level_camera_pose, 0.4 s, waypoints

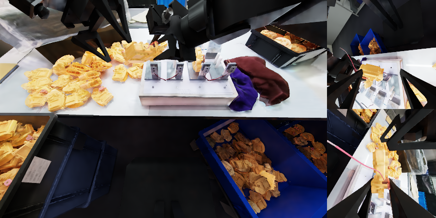R -19 159 269, -75 58 32, -21 -67 72, 34. L -113 140 247, 52 76 -40, -79 60 11, 86. Base. Camera 935, 0 86 50, 100 0 0
R495540317425558532479433572034 L472535312552576460421560511086 B500500500

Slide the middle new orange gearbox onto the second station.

R501539324443568547516453587015 L465542313564575481423563491088
